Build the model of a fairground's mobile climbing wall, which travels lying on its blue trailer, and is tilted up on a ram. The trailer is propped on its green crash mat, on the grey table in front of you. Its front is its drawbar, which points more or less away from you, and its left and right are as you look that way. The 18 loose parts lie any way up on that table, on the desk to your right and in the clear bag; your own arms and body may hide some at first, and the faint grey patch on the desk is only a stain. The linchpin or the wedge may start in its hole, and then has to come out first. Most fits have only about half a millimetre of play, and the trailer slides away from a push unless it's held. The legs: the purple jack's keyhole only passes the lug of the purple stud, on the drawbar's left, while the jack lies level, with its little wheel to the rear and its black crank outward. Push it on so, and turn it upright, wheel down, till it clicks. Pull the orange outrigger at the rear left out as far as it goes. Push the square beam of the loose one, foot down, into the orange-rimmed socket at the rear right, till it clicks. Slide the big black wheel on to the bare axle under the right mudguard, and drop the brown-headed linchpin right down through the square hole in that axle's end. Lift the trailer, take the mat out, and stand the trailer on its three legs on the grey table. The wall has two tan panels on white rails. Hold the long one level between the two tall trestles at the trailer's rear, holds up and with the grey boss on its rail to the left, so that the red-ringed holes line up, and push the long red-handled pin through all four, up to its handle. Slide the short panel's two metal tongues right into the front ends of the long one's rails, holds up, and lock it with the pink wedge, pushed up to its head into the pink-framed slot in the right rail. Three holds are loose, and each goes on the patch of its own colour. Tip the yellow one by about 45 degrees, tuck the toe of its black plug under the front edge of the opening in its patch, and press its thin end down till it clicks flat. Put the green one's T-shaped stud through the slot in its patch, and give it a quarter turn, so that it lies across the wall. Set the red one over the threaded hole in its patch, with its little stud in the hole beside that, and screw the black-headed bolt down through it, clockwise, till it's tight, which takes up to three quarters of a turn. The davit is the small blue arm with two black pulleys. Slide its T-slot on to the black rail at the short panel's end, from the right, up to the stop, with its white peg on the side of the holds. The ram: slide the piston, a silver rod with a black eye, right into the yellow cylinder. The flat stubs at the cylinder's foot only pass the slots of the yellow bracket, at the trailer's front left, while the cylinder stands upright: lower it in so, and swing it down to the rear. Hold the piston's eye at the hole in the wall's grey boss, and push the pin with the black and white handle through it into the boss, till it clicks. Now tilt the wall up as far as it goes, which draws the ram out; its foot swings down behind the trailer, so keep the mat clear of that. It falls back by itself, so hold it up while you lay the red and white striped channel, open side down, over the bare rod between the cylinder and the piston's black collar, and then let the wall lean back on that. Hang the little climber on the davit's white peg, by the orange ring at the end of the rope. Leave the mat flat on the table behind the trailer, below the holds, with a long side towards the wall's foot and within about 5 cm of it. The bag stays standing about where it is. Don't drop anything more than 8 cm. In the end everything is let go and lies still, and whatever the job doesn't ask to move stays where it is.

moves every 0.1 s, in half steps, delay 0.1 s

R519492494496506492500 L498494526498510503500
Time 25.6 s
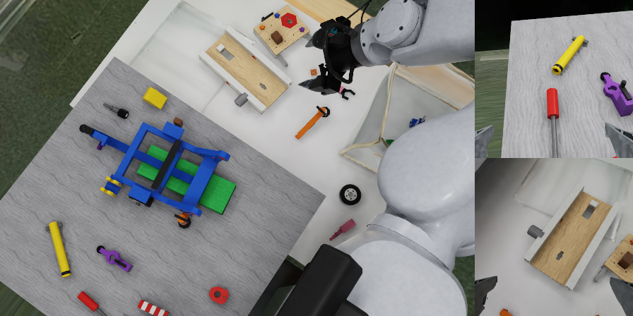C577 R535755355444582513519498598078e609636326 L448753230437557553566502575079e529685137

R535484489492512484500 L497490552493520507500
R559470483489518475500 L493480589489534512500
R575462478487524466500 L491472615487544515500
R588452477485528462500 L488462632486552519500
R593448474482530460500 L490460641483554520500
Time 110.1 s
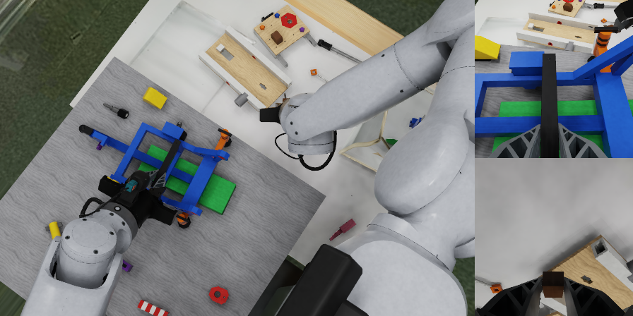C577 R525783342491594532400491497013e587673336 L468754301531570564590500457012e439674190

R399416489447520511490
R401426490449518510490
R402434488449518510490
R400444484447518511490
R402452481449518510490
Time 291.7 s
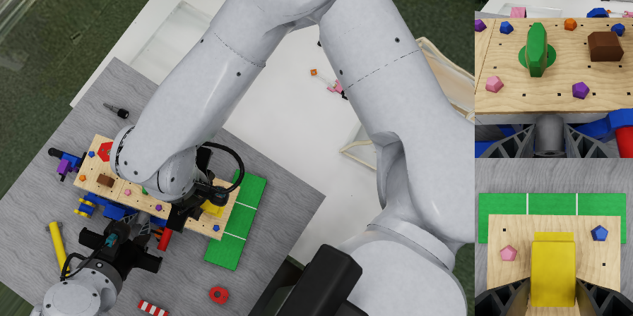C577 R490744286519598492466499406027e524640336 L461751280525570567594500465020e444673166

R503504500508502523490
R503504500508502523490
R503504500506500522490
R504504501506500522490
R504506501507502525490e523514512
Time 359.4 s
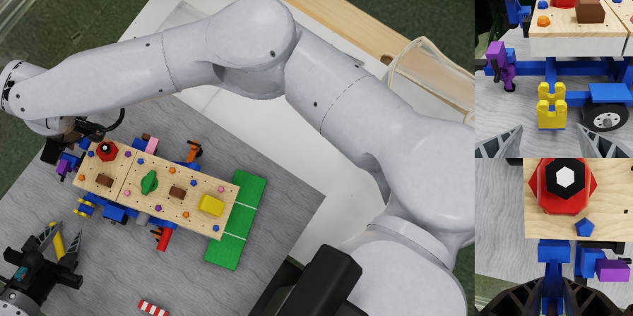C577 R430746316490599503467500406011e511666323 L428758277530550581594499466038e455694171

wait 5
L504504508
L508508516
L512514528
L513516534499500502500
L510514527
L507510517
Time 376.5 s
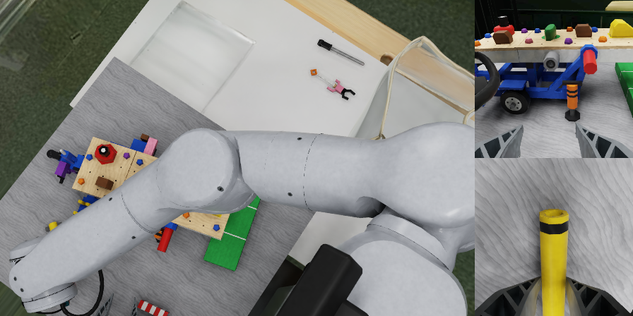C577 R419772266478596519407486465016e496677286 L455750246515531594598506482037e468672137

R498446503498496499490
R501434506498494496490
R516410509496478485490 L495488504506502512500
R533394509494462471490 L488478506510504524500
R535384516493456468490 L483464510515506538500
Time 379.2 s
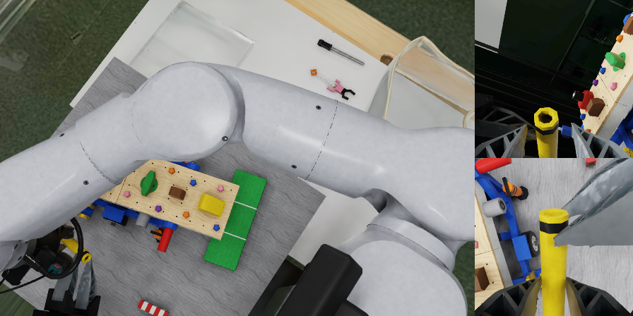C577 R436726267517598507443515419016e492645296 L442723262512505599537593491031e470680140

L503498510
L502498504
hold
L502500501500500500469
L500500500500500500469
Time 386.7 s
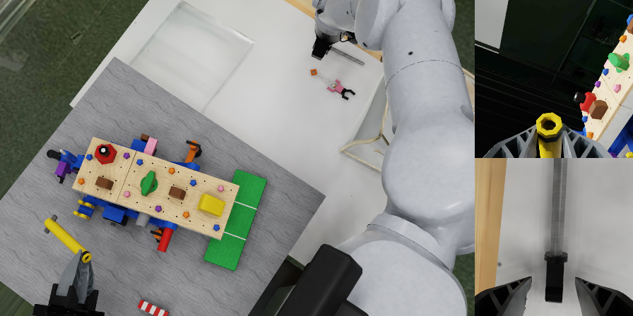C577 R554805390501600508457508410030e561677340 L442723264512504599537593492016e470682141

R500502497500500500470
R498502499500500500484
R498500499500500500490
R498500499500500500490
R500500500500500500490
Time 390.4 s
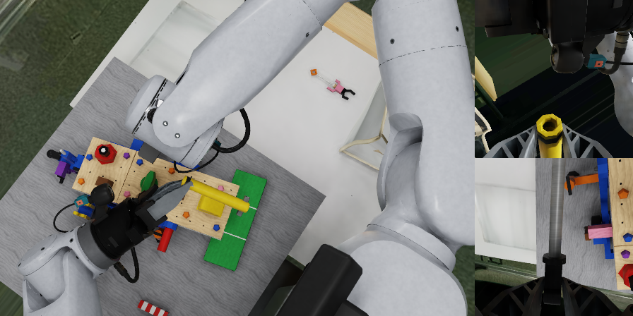C577 R473712315485593533450522417011e541634341 L489704287583474550504414449016e457700184

R417422427523494482490e368394379 L505500504e484486501
R435438446521496485490e408402384 L500504497
R447448467519496491490 L500502500
R476474482511498495490
R490490493e492482477
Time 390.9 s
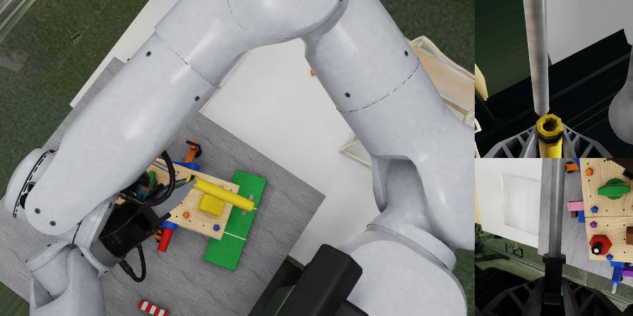C577 R458698301498589546456541420011e514616319 L490703287582472550500413451016e456699185

Re500488490
R499496502
hold
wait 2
R503500500497498500490
R506502499494496501490
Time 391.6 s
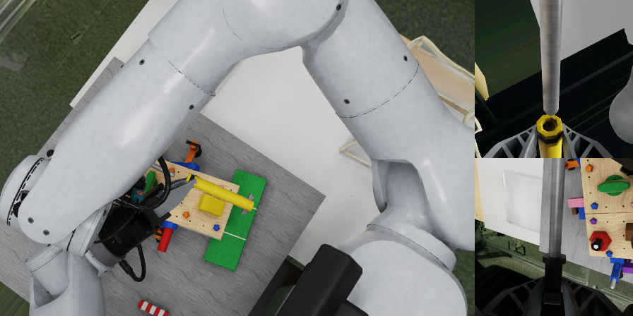C577 R457697300498588547457542420011e514613316 L490704288582472550500413451016e456699185

R506502502492498501490e516472495
R504500501492498501490e518462486
R504494508
R506498502497498500490
R506502499493498500490
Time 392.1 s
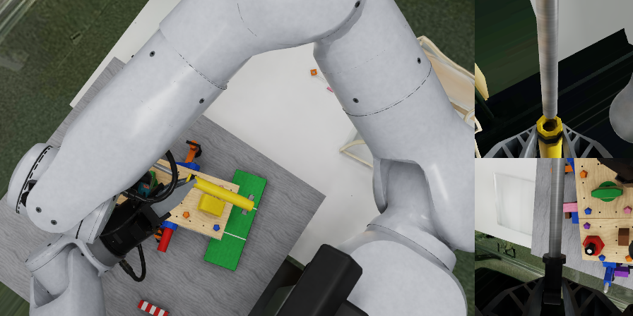C577 R459698300496591542459537417011e517608315 L490704288582472550500413451016e456699185

R504502501e514466481
R506500499e512458467
R504492505
R504498501
R506502499
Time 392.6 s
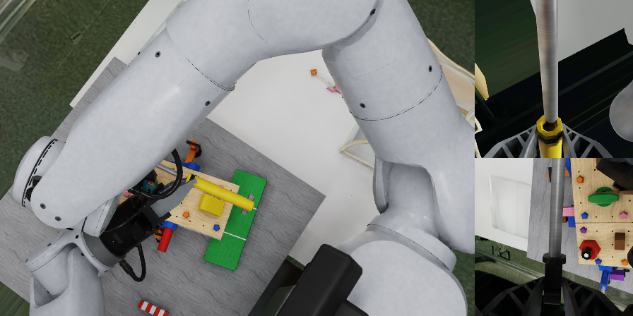C577 R460698300496592539459534416011e519604313 L490704288582472550500413451016e456699185

Re505482484
Re505482484
R500496503
hold
R504500498
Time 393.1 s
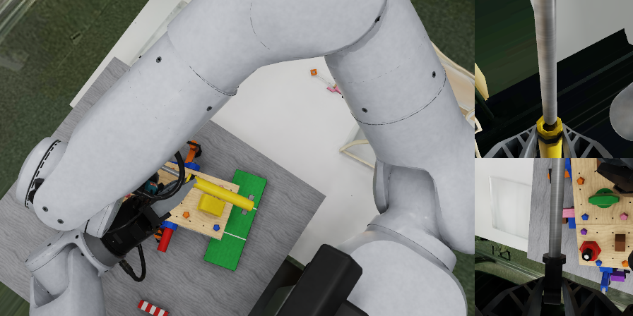C577 R460698299496592539459534416011e519602311 L490704288582472550500413451016e456699185

R504500498
R504502498
R504502498e505486486
R506500499e506482482
R504498501
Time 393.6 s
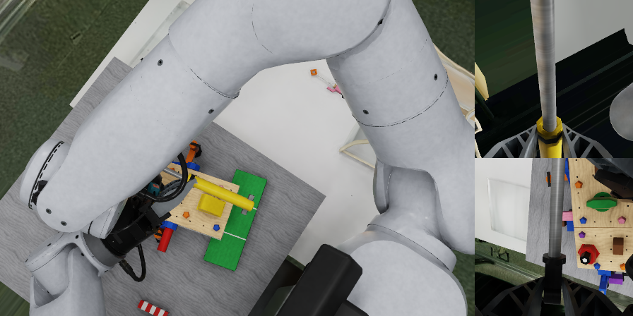C577 R461699299496592539459534416011e520601310 L490704288582472550500413451016e456699185

R506500499
R506500499
R506500499
R507502497
R507502497
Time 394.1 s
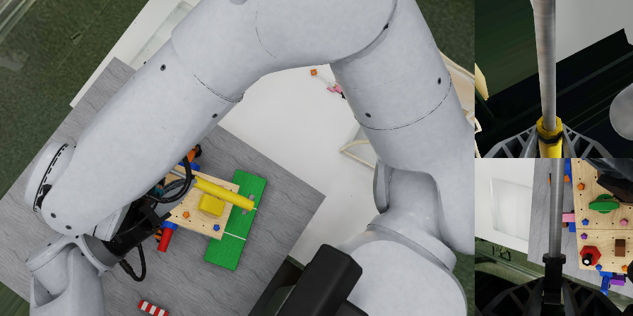C577 R463699299496592540459535416011e520599308 L490704288582472550500413451016e456699185

Re506490492
Re504490491
hold
hold
hold
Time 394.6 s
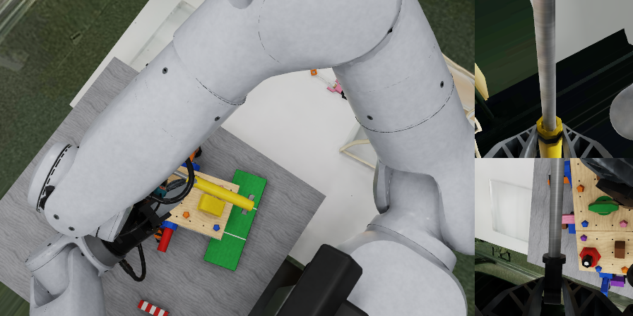C577 R463699298496592539459534416011e521598307 L490704288582472550500413451016e456699185

hold
R514502495
R523504492
R521504491
R521504491
R524504490
R524504490
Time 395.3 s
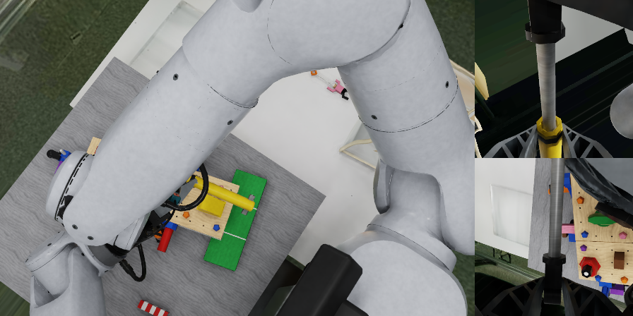C577 R468700297496592540459535416011e522597307 L490704288582472550500413451016e456699185

R526506492
R526506492
R526506492
R518502496
R519504494
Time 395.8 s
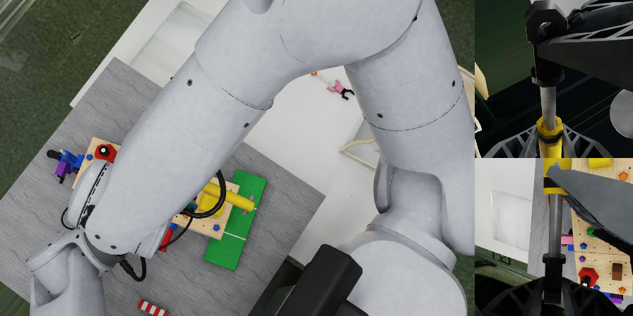C577 R473701294496592540459534416011e524596307 L490704288582472550500413451016e456699185

R515502496
R515504496
R514502498
R514502498
R514502498
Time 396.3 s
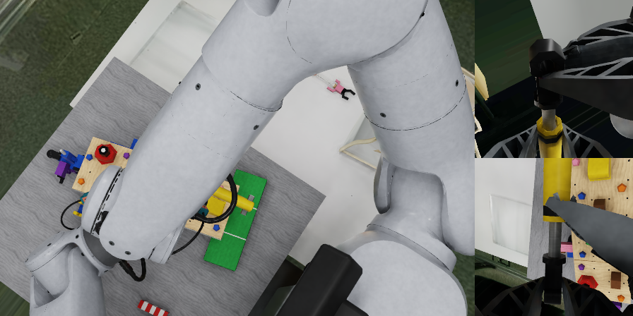C577 R476702293496592539459534416011e525596307 L490704288582472550500413451016e456699185

R510500500
R508500499
R507500500
R510502500
R510502500
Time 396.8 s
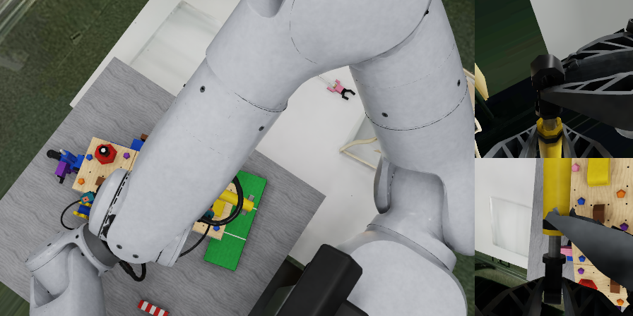C577 R478702292496592539459534415011e525595307 L490703288582472550500413451016e456699185

R510500500
R509500501
R509500501
R510500500
R510500500
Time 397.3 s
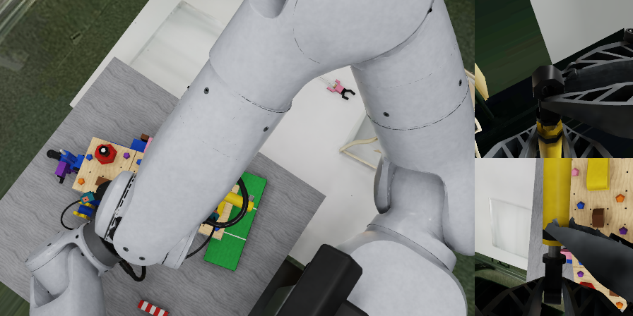C577 R479703292495592539459534415011e526595307 L490703288582472550500413451016e456699185

R510502500
R509502501
R509500501
R507500500
R506500502
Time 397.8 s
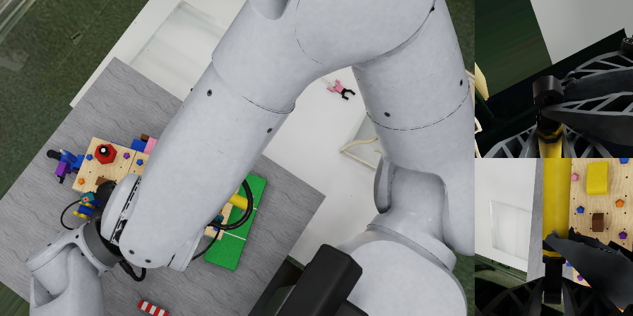C577 R480703291496592539459534415011e526595307 L490704288582472550500413451016e456699185

R505500504
R503498502
R502498504
R502498504
R502498504
R502498504
R502498504
R502500504
R503500502
R503500502
R502500504
R502500504
R503500502502500501514
R503500502502500501509
R502500501500500500506
hold
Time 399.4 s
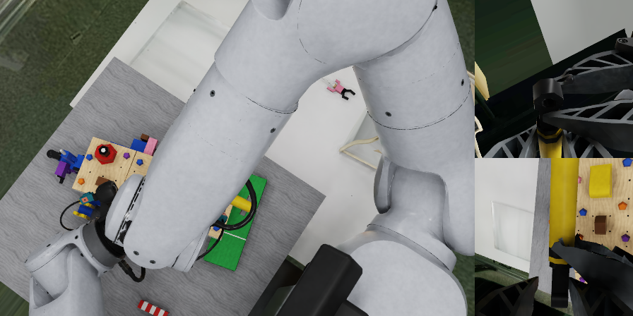C577 R482703291496592540459535416020e526594307 L490704288582473550501413451016e456699185

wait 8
R501488496
R501478491
R499462484
R500452480
R499458484 L477510498502500501490e481482509
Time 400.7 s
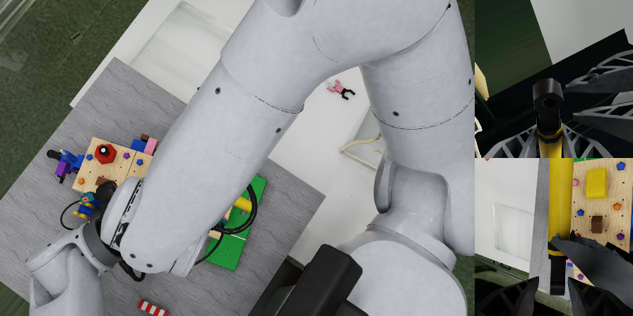C577 R482698289496592539459534416020e528593307 L490704288582472550500413451016e455699185

R498468489 L452520498503498502490e475478517
R499482494 L431528497504492522490
R500492497e507486483 L427528494506488539490
Re507486480 L417522492510484551490
L411520490511482557490
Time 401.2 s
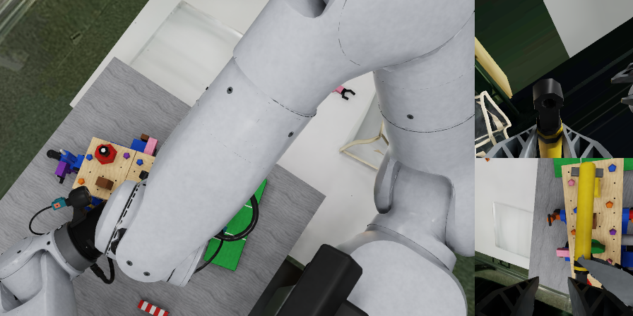C577 R481693287495592539458533415020e531590305 L477709287584485553519417447016e450693185

L408516490510482561490
L408514490510484561490
R485518504495506506500 L413508491511484560490
R467534508488512516500 L415506491511484560490
R444556516478518526500 L418502490511484560490
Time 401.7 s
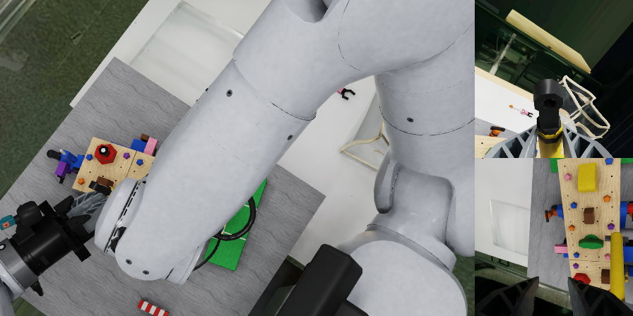C577 R478696288491593536453528416020e530592306 L454715284570527566569451447016e445682176

R429570520471524533500 L419500493512484558490
R422584525466530537500 L426514496510486551490
R417592526465532539500 L431530500508486547490
R416598528462532539500 L446560506504490535490
R417598526462530539500e477610580 L463586507501492523490
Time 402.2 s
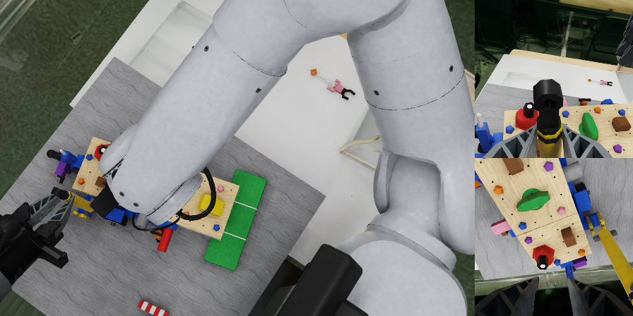C577 R457713292465592516434487426020e526603318 L437720285546546576588490453016e445677170

R427592526465530534500e483616572 L476584510501494513490
R435588522468528531500 L485564507500496507490
R450568518475522524500 L490534503
R467556515481516516500 L497512500
R483530510491508509500
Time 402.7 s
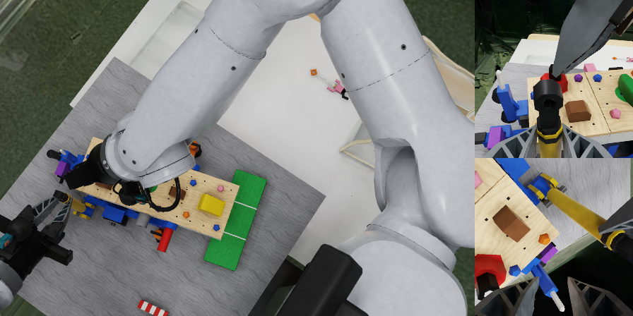C577 R438732297440580502430449450020e522627331 L432734286538550578590498457016e446681172

R498512506 L496502499
L496502499
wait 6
L501500498500500503490
hold
L502500497
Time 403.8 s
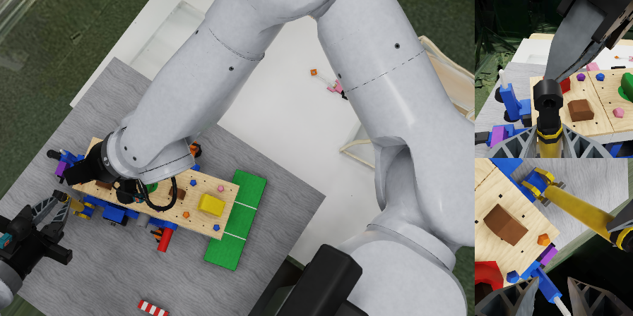C577 R437734298438579502430447452020e522631332 L432734287537550578590500457016e446681172

hold
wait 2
L501506498
L501510498
L500512500
L499510502
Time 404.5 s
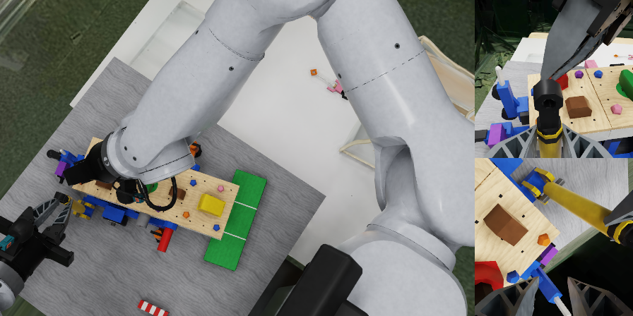C577 R437734298438579502430447452020e522631332 L432736286537550578590500457016e446681172

L500512500
L500514500
L500514500
L500514500
L500510500
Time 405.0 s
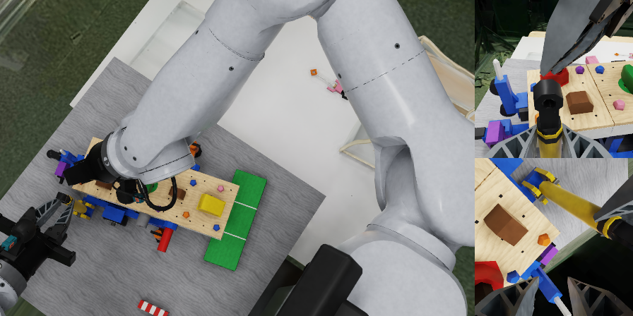C577 R437734298438579502430447452020e522631332 L432738286537550578590500457016e446682172

L500506500
hold
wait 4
L500504500
L500506500
L500508500
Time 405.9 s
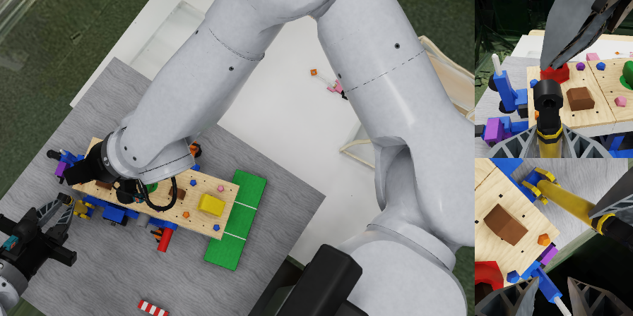C577 R437734298438579502430447452020e522631332 L432739286537550578590500457016e446683173

L500508500
L501506498
L500506497
L500506497
L500506497
L500506497
L500506497
L500506497
L500506497
L500506497
L500506497
L500506497
L500506497
L500506497
L510506493507502515490
